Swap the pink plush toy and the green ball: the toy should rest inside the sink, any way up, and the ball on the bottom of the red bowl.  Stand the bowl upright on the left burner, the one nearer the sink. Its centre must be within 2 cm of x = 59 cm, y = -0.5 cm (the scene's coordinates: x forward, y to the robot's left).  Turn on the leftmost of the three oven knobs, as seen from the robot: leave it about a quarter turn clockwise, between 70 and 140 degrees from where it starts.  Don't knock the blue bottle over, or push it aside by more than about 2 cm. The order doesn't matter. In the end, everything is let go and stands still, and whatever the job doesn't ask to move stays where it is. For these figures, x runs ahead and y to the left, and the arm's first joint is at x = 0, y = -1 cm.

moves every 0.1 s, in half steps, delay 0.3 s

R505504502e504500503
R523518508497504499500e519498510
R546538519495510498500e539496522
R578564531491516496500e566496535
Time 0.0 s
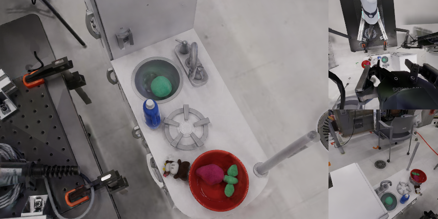C571 R464557314475597508466483592088e375489256

R606592541487522493500e592498551
R626620551485526492500e620504563
R643644560483528493500e641514574
R650670565484530491500e661528582
R653696571485532492500e675546586
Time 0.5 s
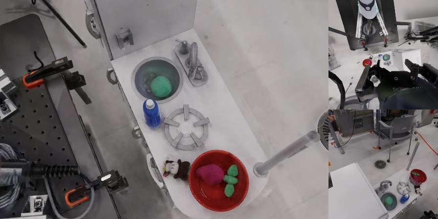C571 R474567318478597508473486595088e383489260

R648722573486534491500e682566587
R638742576489536492500e685588585
R598674557494526494500e637572561
R586686559497526495500e632588557
R576702562501530493500e629604551
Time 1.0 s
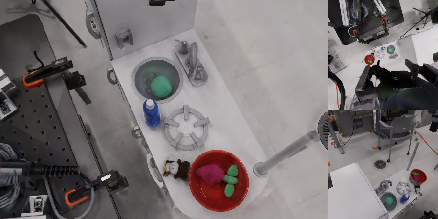C571 R499602330486599503491496600088e409494273

R563738568503534494500e638630551
R542770571507536496500e641654552
R528700553506526499500e605622535
R516698551509526500500e595632529
R503694553511530499500e582638522
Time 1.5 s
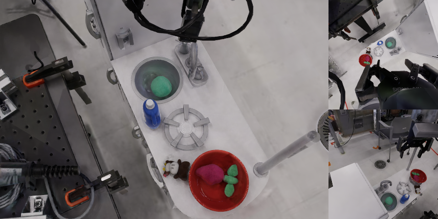C571 R511643340490599504509497600088e433511284

R486706555513534500500e577650518
R466714552514534501500e569660515
R457704548515534503500e558658510
R458676540515532503500e545646503
R464640535514528501500e533624498
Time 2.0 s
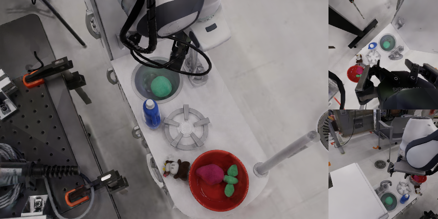C571 R508684349492599510527492596088e450535291

R475602529513522502500e522596495
R490562524510516502500e514564492
R503528519507512501500e509536491
R510506515504508500500
R512496510504506500500
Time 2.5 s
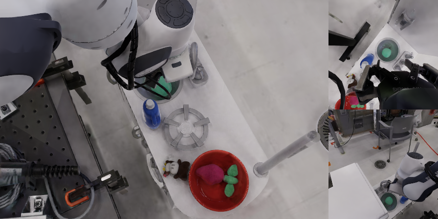C571 R498715353492598518542487590088e457558293

R509494509
R507496505
R505498504
R504500503
hold
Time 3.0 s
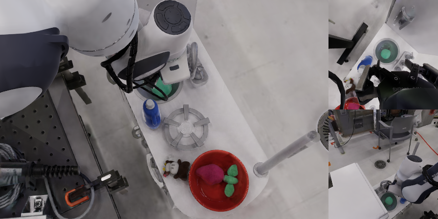C571 R498717355492598521545485588088e457562293

hold
hold
hold
hold
hold
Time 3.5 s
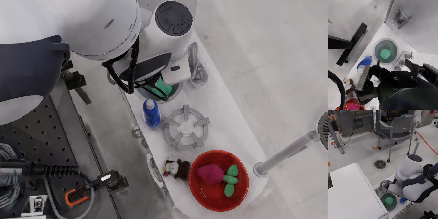C571 R498717355492597522546484587088e458562292

hold
R501528502498498501500
R504556503
R506584506496496502495
R506602508496496505495
R507610510496494505500
R508584507495494503500
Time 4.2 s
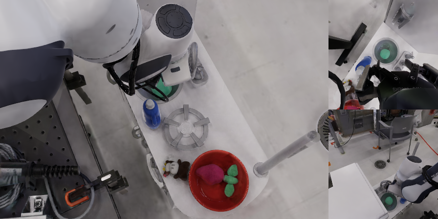C571 R499720356492597522546484587087e458566292

R508582507491492500500
R506582506486492499500
R506582506483492498500
R505578504482494496500
R504568503481496494500
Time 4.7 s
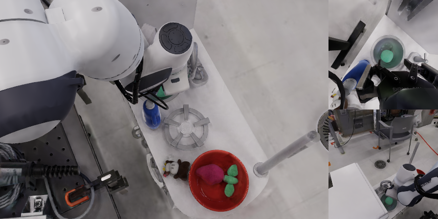C571 R499736357491597521547485587083e456582294

R504558500484496495500
R504546500484496495500
R506536499485498497500
R507522496487498498500
R505518497490498498500
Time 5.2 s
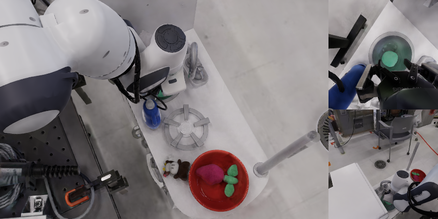C571 R498749358493599514545490589083e451594299

R504516495488498499500
R501518493488498499500
R499520494488498499500
R498518496488498499500
R500512496490498498460e477516521
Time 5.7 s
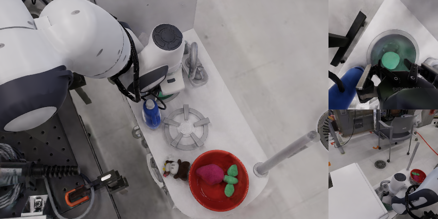C571 R498753358495599511545492589083e447600301

R503506496491498500460
R501502497491498500460
R502500499494496501460
R501498497494496501460
R499500498495498503460
